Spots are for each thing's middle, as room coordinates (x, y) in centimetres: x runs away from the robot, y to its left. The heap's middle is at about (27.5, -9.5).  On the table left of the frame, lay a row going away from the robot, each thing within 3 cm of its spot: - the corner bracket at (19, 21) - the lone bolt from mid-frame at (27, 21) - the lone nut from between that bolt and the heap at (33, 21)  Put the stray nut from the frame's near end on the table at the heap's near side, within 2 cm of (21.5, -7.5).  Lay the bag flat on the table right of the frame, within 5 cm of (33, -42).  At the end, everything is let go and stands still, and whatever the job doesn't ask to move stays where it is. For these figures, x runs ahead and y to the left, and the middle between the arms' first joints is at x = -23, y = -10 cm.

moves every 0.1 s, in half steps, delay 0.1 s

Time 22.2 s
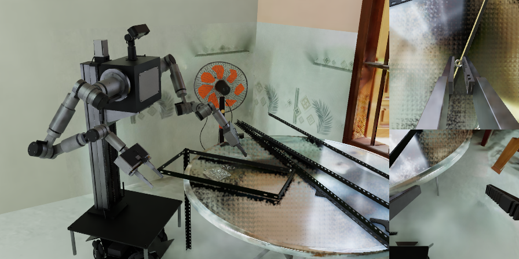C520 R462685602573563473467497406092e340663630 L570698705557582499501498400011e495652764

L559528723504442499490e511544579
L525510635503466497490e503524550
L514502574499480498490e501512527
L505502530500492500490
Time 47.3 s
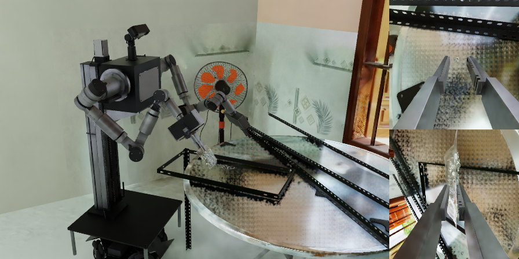C520 R514672646558577474428563528011e433668646 L576689747553581524543499410024e498659777

R561580297496528489490e463516360
R537564314498526490490e459506379
R517538375500518494490e472500423
R504512447499506498490e488498468
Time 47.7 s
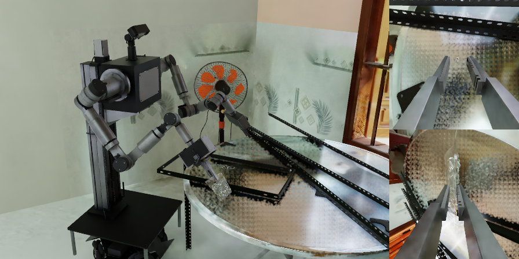C520 R524688608556573461439568540010e427671621 L576689747553581524543499410024e498659777

R500500489
hold
hold
hold
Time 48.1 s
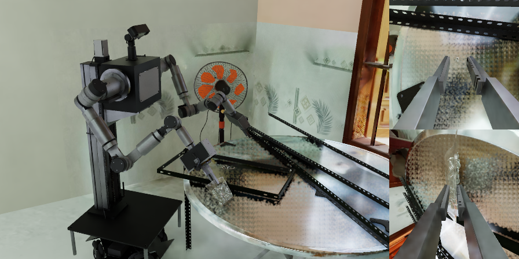C520 R525688604556573460439568541010e426671618 L576689747553581524543499410024e498659777

R502508499501502497490
R502516499
R500522500
R500520500
R495520504500500500514
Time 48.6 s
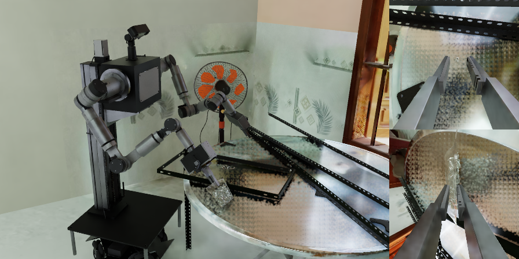C520 R525691605556573461440569542010e424672619 L576689747553581524543499410024e498659777

R488522509
R489514506500500500495
R491514505500500500489
R490520508500500500495
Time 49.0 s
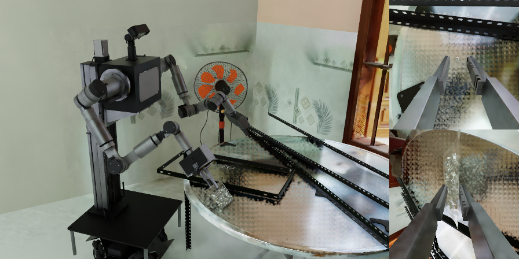C520 R524695606557572461441569541015e421674620 L576689747553581524543499410024e498659777

R488526509
R488526507
R489528506500500500504
R489530506
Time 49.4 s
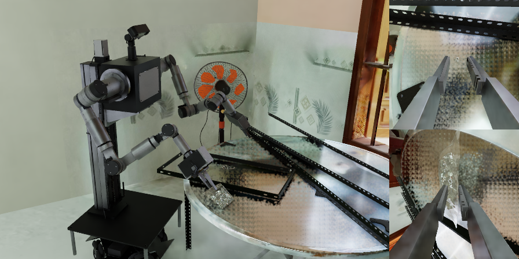C520 R522699607558571460442570541016e418675620 L576689747553581524543499410024e498659777

R491528503
R494524502
R488514507500500500507
R479504514501500502507
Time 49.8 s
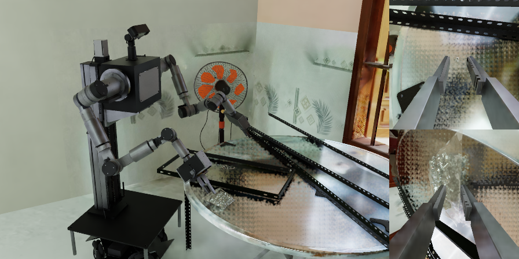C520 R520704608557572460441570541022e414676621 L576689747553581524543499410024e498659777

R478498514
R479496514
R479480514
R479462514
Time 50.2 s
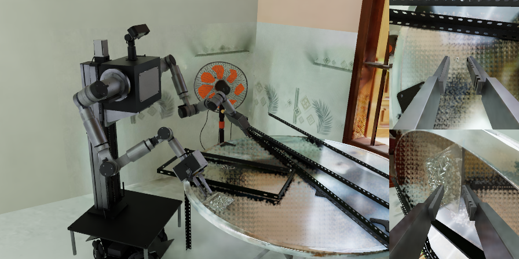C520 R516703611557572460441569541026e412677622 L576689747553581524543499410024e498659777

R478436516
R476418517
R487450511
R497488503
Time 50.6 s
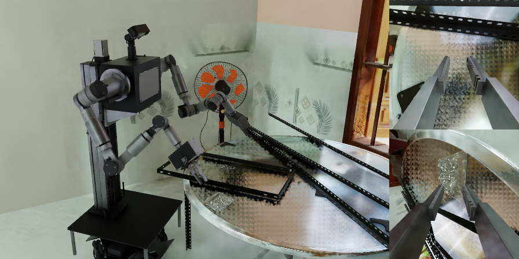C520 R511690614557572461440569541026e416676623 L576689747553581524543499410024e498659777

hold
hold
hold
hold
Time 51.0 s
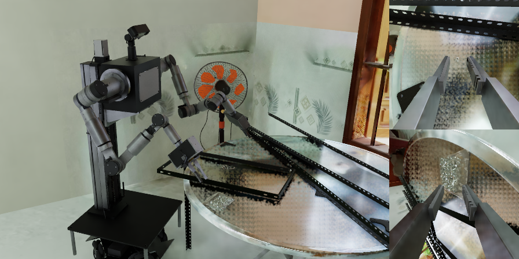C520 R511689615557572461441569541026e416676623 L576689747553581524543499410024e498659777

hold
hold
hold
hold
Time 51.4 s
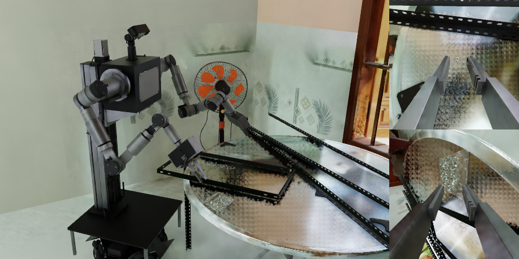C520 R511689615557572461441569541026e416676623 L576689747553581524543499410024e498659777

hold
hold
hold
hold
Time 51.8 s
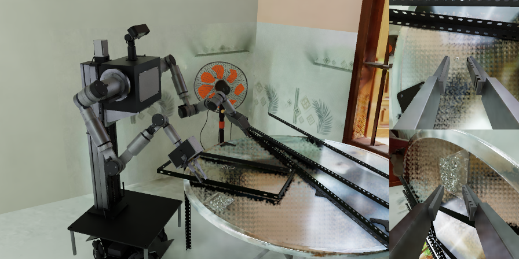C520 R511689615557572461441569541026e416676623 L576689747553581524543499410024e498659777

done
